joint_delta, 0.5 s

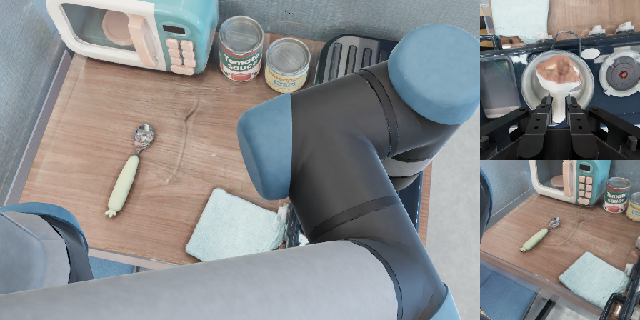R joints -238 -91 134 -133 -90 -142, 313 -254 115, 0 0 -100, 99 -11 0, 14. Camera 72 -146 758, 37 7 -93, 19 -98 0

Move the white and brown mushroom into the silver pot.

R497528517455500497487
